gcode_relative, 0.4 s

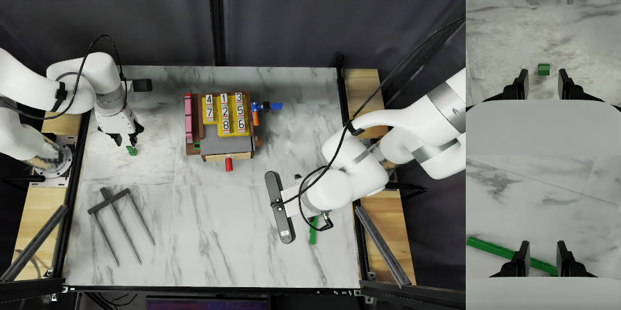R -142 -251 113, 11 4 -99, 95 27 12, 31. L 45 276 86, -26 0 -97, 2 100 0, 38. Camera -317 -66 991, 33 1 -94, 1 -100 0

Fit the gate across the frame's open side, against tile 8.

T1 G91 G1 X-21.2 Y-62.2 Z-17.9 A-1.5 B5.7 C-22.1 S32.0
T2 G91 G1 X0.0 Y0.0 Z0.0 A0.0 B0.0 C0.0 S39.2
